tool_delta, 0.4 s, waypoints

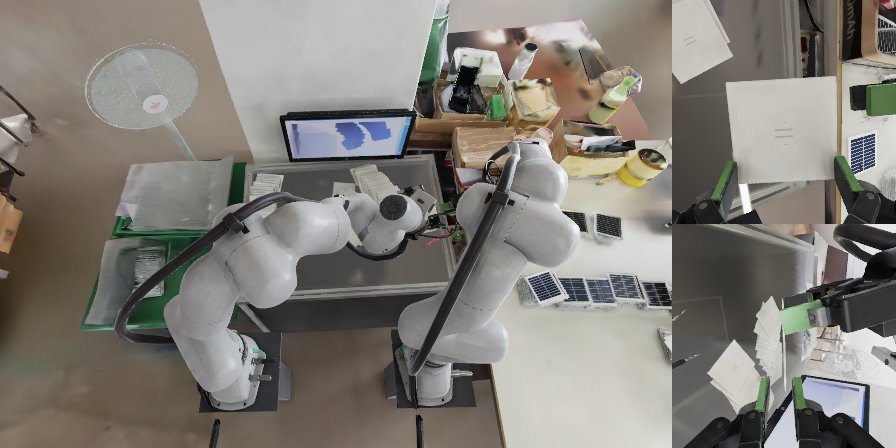R 353 1046 598, -89 46 -5, -46 -89 -3, 25. L 284 1081 539, 44 86 25, 89 -46 1, 89. Camera 1246, -1 89 46, 100 1 0

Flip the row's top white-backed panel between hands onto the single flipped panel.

R495502541501498501501 L500503503500500500490
